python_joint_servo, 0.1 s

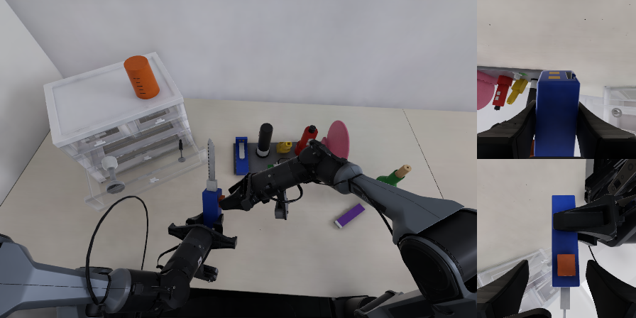R joints 21 99 -59 70 61 110, 223 29 174, -19 82 -54, -76 22 61, 63. L joints -90 84 -25 81 51 35, 185 73 121, 78 -22 -58, 16 98 -15, 37. Camera 3 -2 709, 53 3 -85, 7 -100 1
right.servo_j([0.372, 1.729, -1.025, 1.216, 1.061, 1.918])
right.gripper.move(0.063)
left.servo_j([-1.563, 1.475, -0.439, 1.421, 0.888, 0.615])
left.gripper.move(0.037)

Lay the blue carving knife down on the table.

right.servo_j([0.381, 1.727, -1.030, 1.238, 1.056, 1.925])
left.gripper.move(0.000)
